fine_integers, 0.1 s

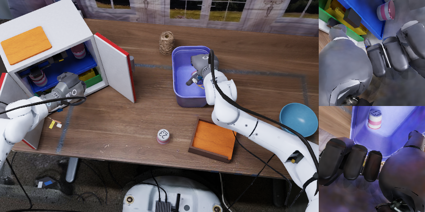R 638 -8 177, 12 6 -99, -98 18 -11, 75, tips -67 -120 237, -64 -207 237, -22 -139 132, -6 -145 127, 10 -152 120. L 544 458 172, 66 48 -58, 66 -74 13, 46, tips -56 141 223, -56 198 224, -24 151 121, -4 154 117, 18 153 117. Camera 25 59 1118, 44 5 -90, 11 -99 0
63847,-769,17673,-19293,23110,-510,7478,-6666,-12038,23691,-6450,-20740,23657,-2203,-13938,13197,-608,-14484,12685,1043,-15250,12013,54399,45787,17246,-24100,-10147,-13103,4631,-5578,14146,22299,-5633,19801,22361,-2422,15075,12088,-429,15414,11721,1769,15321,11687

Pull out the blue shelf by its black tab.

63857,-769,17690,-19283,23105,-517,7735,-6656,-12060,23694,-6436,-20711,23661,-2203,-13938,13197,-606,-14481,12688,1043,-15249,12013,54335,46339,17358,-23730,-9113,-13580,4815,-5577,14150,22298,-5598,19714,22356,-2422,15076,12086,-428,15413,11723,1769,15321,11686
